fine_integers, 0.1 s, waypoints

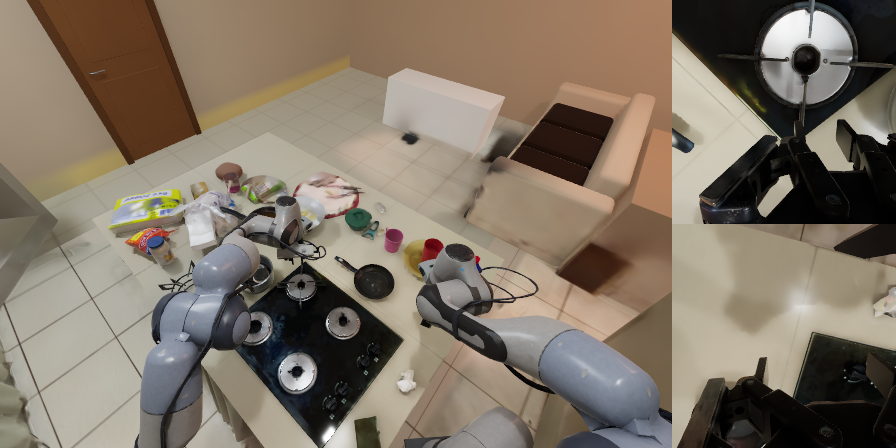R 391 -344 207, 0 0 -100, -87 50 0, 88. L 695 110 121, -1 -2 -100, -7 100 -2, 35. Camera -42 -4 1139, 68 -4 -73, -6 -100 0
39140,-34411,20658,-15681,27202,-32,8785,69496,10963,12129,1017,-31269,343,3500

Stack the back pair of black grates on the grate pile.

39129,-34416,20698,-15716,27182,-34,8754,70543,9371,11855,-122,-31392,41,3517
